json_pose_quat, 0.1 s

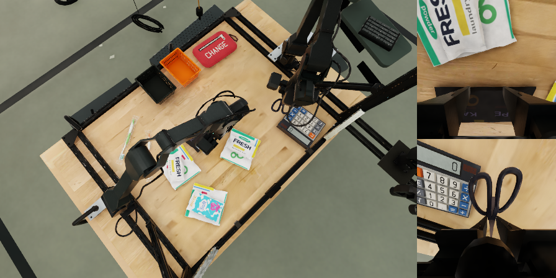R -126 -288 93, 3 1 -100, 90 44 3, 16. L -60 27 64, 0 2 -100, -11 99 2, 44. Camera -198 199 888, 18 -17 -97, -67 -74 0
{"right": {"position": [-0.126, -0.288, 0.093], "rotation": [0.009, 0.531, 0.847, 0.012], "gripper": 0.016}, "left": {"position": [-0.060, 0.027, 0.064], "rotation": [0.000, -0.056, 0.998, 0.008], "gripper": 0.044}}

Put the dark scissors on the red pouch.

{"right": {"position": [-0.057, -0.273, 0.093], "rotation": [0.005, 0.568, 0.823, 0.003], "gripper": 0.000}}
